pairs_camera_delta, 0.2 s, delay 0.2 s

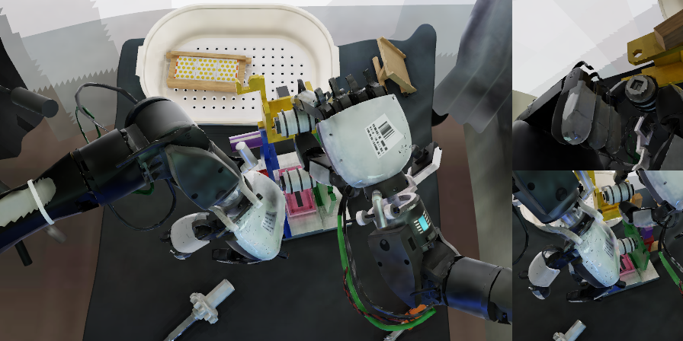R 58 -62 725, -67 -26 69, 17 86 48, 29, tips 14 101 80, 16 46 85, 20 76 14, 36 76 4, 53 77 -6. L -69 103 747, -40 84 38, 84 17 52, 32, tips 43 -99 62, 39 -41 65, 22 -65 6, 36 -66 -10, 51 -64 -22. Camera 843, -2 -37 -93

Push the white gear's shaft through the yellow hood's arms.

R: position x=+0 y=+0 z=+0 rotation rx=+0.0 ry=+0.0 rz=+0.1 grip=-29 thumb thumb_x=+0 thumb_y=+0 thumb_z=+0 index index_x=+0 index_y=+0 index_z=+0 | L: position x=+23 y=+31 z=+8 rotation rx=+6.9 ry=+7.0 rz=+29.0 grip=+4 thumb thumb_x=+0 thumb_y=+0 thumb_z=+0 index index_x=+0 index_y=-1 index_z=+0
